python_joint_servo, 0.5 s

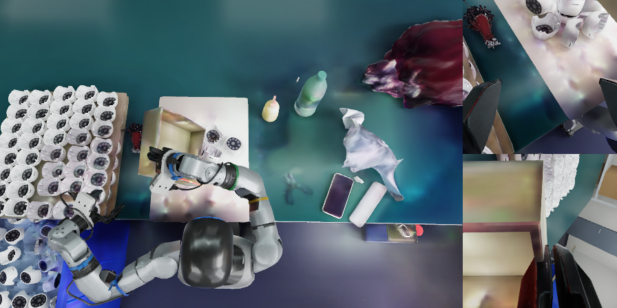R joints -106 -6 32 14 -25 6 72, 271 189 325, 33 77 -55, 3 57 82, 4. L joints 51 69 90 -7 -41 49 -85, 160 334 223, 68 -43 -59, -49 -87 6, 82. Camera 42 -46 1087, 29 1 -96, 1 -100 -1
right.servo_j([-1.851, -0.107, 0.563, 0.250, -0.429, 0.102, 1.259])
right.gripper.move(0.004)
left.servo_j([0.891, 1.207, 1.563, -0.125, -0.715, 0.858, -1.486])
left.gripper.move(0.082)

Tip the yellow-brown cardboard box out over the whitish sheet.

right.servo_j([-1.789, -0.473, 0.809, 0.038, -0.204, -0.073, 1.606])
right.gripper.move(0.000)
